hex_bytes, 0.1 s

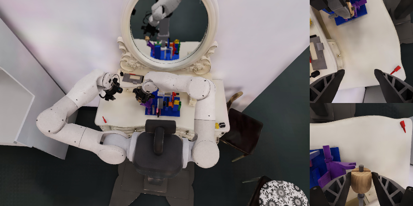R -90 1093 607, -32 95 2, -94 -32 15, 36. L -246 1011 601, 11 98 18, -33 21 -92, 56. Camera 1242, 1 88 47, 100 -1 0

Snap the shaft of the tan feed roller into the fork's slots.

7FD81C8207FE8037DFFFF80080080080080080051C
